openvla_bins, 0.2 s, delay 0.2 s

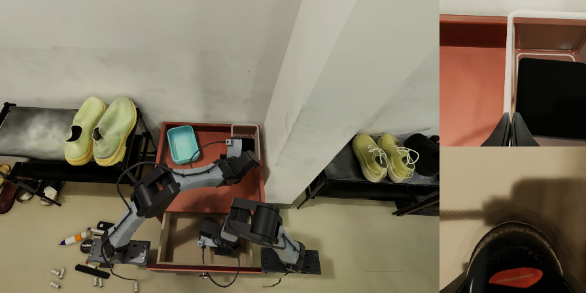R 8 420 1042, -11 54 84, 5 -84 54, 49. L 54 21 1026, 2 -45 89, 100 0 -2, 4. Camera 1345, 2 -50 -86

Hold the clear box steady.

128 128 128 129 128 128 194 128 128 128 128 128 128 0
